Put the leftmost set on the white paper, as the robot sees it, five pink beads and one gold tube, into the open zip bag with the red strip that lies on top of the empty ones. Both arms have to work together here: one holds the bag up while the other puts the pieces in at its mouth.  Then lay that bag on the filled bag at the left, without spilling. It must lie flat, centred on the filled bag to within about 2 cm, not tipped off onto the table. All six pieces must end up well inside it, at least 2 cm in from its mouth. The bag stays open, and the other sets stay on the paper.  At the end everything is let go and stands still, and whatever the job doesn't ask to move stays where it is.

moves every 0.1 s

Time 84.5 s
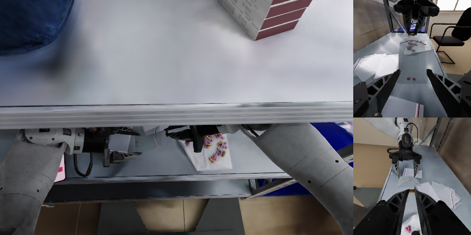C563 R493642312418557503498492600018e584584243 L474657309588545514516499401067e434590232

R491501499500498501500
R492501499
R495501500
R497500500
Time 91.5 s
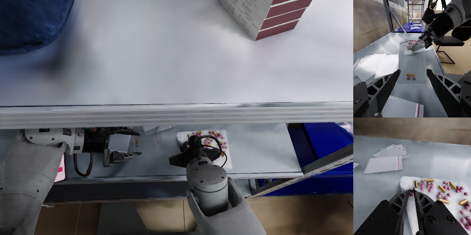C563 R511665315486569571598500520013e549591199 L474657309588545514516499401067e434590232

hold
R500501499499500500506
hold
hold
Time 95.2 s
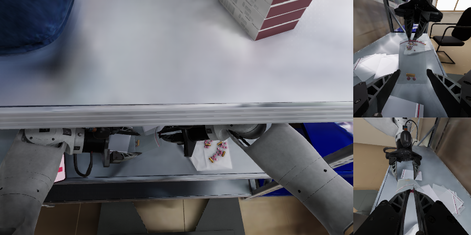C563 R488645311418556508502488599013e581586240 L474657309588546514516499401067e434590232

R498500500
hold
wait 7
R500500500500500500514
R500500500500500500507
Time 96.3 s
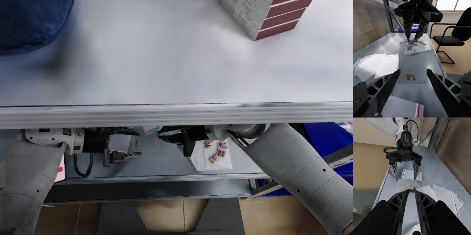C563 R487645311418556508501488599017e580586240 L474657309588546514516499401067e434590232

hold
hold
hold
hold
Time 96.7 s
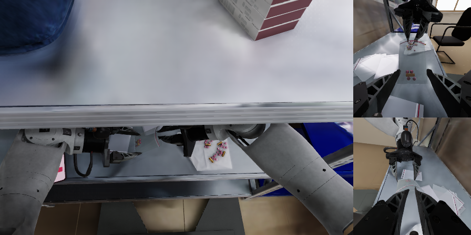C563 R487645311418556508501488599020e581586240 L474657309588546514516499401067e434590232

hold
R504497501
R508494502499501500500
R519497502498504498500
R527503501497506496500
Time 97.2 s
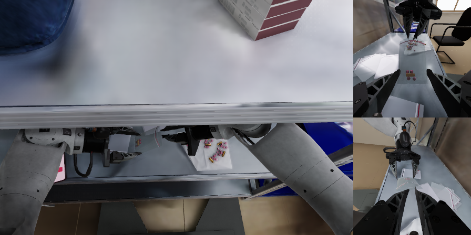C563 R492644312419558509504490599020e583585239 L474657309588546514516499401067e434590232

R531513498496508496500
R531518498496508496500
R529519496496507496500
R527517498496508496500
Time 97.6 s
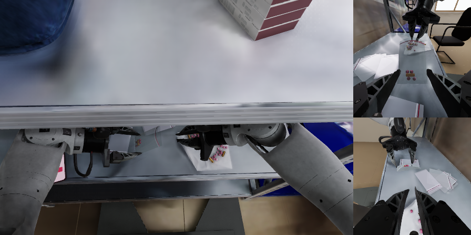C563 R503651311423563514514495599020e587584235 L474657309588546514516499401067e434590232

R525516497496507496500
R521514497497506497500
R518511499498505497500
R514509499498504498500
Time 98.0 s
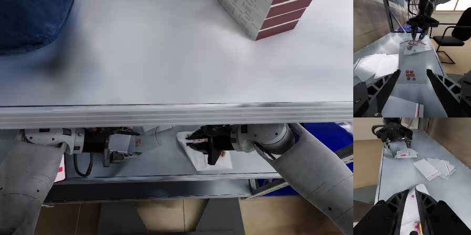C563 R510655310427566517520497598020e589583232 L474657309588546514516499401067e434590232

R512507500498503498500
R510506499498503498500
R509505500
R508504499499502499500
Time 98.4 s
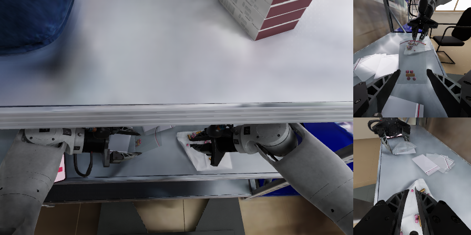C563 R513658310429568518523499597020e590583231 L474657309588546514516499401067e434590232

R508504500
R508505500499502499500
R508504500
R507503500499502499500
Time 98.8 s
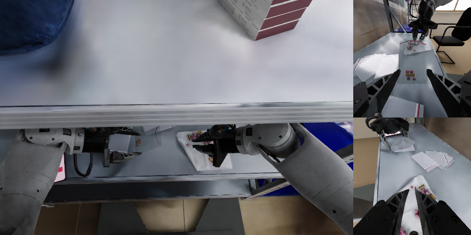C563 R516659310430569518525500597020e590583230 L474657309588546514516499401067e434590232

R505502500
R502501500
hold
hold
hold
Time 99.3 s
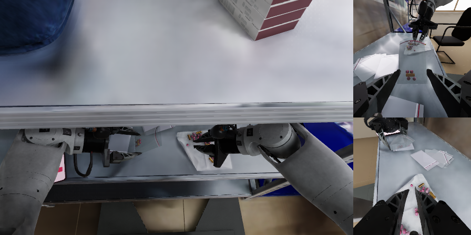C563 R516660310431569519526500597020e591583230 L474657309588546514516499401067e434590232

hold
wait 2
R495503502
R490506503
R487507503
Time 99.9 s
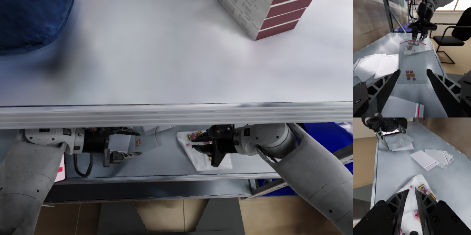C563 R514661311431570519526500596020e589584231 L474657309588546514516499401067e434590232

R489507502
R493505502
R495505501
R496506501
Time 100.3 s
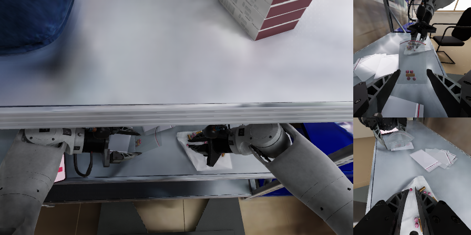C563 R512663311431570519527500596020e587585232 L474657309588546514516499401067e434590232

R496506500
R496505500
R496505501
R497504501
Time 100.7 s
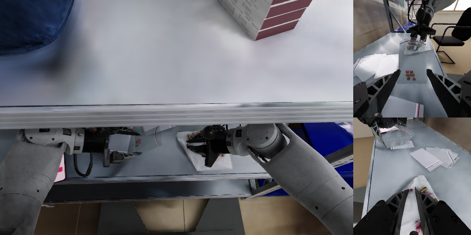C563 R511665312431570519527500596020e586586233 L474657309588546514516499401067e434590232

R498503500
R498501500500500500485
R498500500500500500485
R498500500500500500494
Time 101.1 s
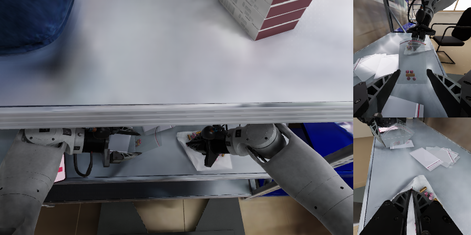C563 R511665312431570519527500596006e585586233 L474657309588546514516499401067e434590232

hold
hold
hold
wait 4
R500496500
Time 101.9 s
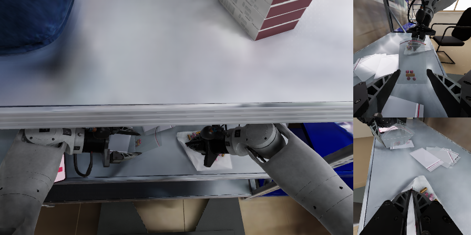C563 R511665312431570519527500596006e585586233 L474657309588546514516499401067e434590232

R500492500
R501494500
R502498499
R502500499
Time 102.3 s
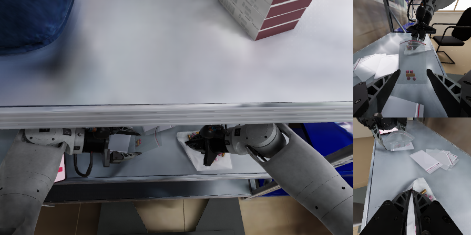C563 R510663312431570519527500596006e586585233 L474657309588546514516499401067e434590232

hold
hold
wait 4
R499494500501499501500
R497489500502498502500
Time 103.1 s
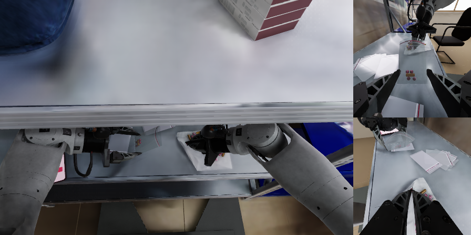C563 R510662312430569519526500597006e586585232 L474657309588546514516499401067e434590232

R488476501506495504500
R479466502508493505500
R473460503509492506500
R471459504510492507500
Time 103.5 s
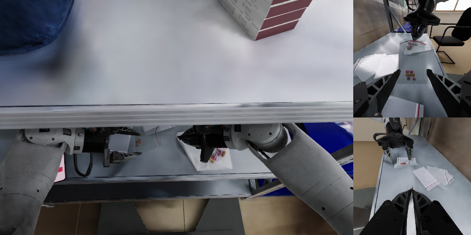C563 R504651312424563519518492598006e588585232 L474657309588546514516499401067e434590232

R472470503508493506500
R476484501505495504500
R479491499504497502500
R487494500503498501500
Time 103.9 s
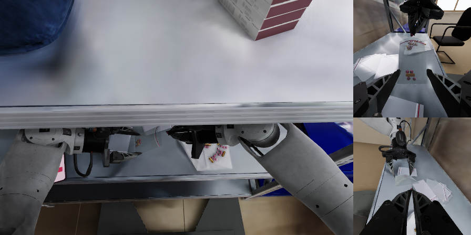C563 R494643312419556518512485598006e586585233 L474657309588546514516499401067e434590232

R489499500
R490503500
R489504499501499501500
R491503499
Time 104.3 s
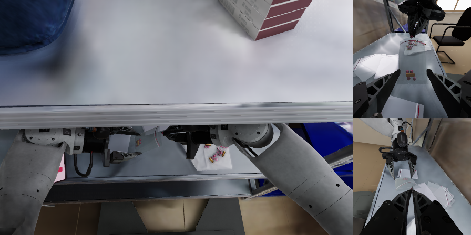C563 R491643312419555518511483598006e584586234 L474657309588546514516499401067e434590232

R493503500
R495501500
R494502500
R493503500
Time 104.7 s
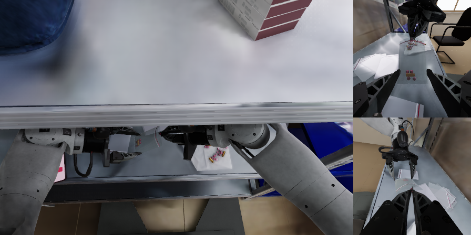C563 R489644312418555518510483598006e583587234 L474657309588546514516499401067e434590232

R494503500501499501500
R497501501
hold
R498500500
